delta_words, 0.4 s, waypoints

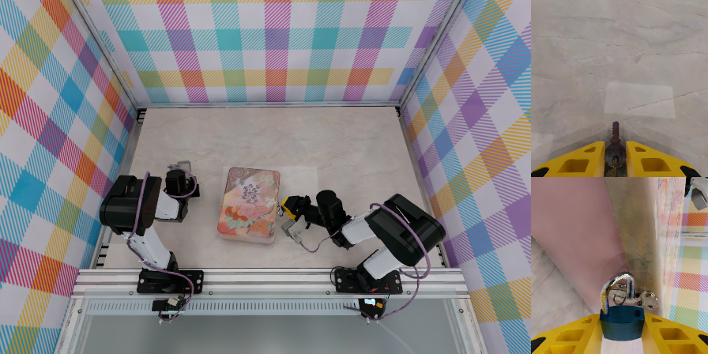R 55 893 399, -79 41 45, -33 -91 25, 24. L -303 944 537, -6 57 82, 100 0 8, 13. Camera 959, -1 87 50, 100 1 0

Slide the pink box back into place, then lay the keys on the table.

R right 4 down 2 away 2 cw 1 close 11 L right 0 tipaway 0 close 13
